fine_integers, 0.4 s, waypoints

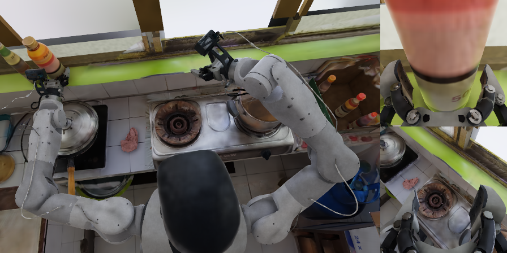R 475 -32 563, 56 66 -50, 76 -65 0, 78. L 625 598 348, 99 10 4, 10 -99 0, 108. Camera -8 -5 1207, 38 1 -93, -1 -100 -2
47528,-3191,56262,-21878,-10061,-12625,7838,62529,59818,34755,-21281,-1090,-22084,10817

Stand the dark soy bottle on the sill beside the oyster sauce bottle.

47525,-3196,56278,-21884,-10065,-12619,7946,50506,56774,36137,-20917,1350,-23578,10840
